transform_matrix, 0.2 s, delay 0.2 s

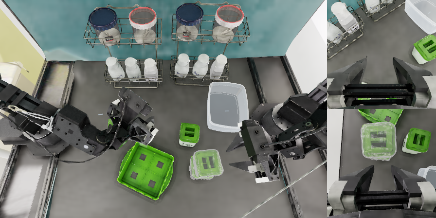R -153 -191 186, -5 57 -82, 100 10 1, 30. L -6 60 184, 68 -42 -60, -61 -78 -15, 49. Camera -258 -1 701, 45 0 -89, -2 -100 -1
right matrix: -0.088 0.995 -0.045 -0.153 0.813 0.098 0.573 -0.191 0.575 0.014 -0.818 0.186; gripper: 0.030
left matrix: 0.410 -0.610 0.678 -0.006 -0.468 -0.779 -0.417 0.060 0.783 -0.147 -0.605 0.184; gripper: 0.049

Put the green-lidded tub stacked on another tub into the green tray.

right matrix: -0.088 0.995 -0.044 -0.152 0.813 0.097 0.574 -0.191 0.576 0.015 -0.817 0.186; gripper: 0.029
left matrix: 0.392 -0.740 0.546 -0.063 -0.561 -0.663 -0.496 0.028 0.729 -0.111 -0.675 0.193; gripper: 0.044
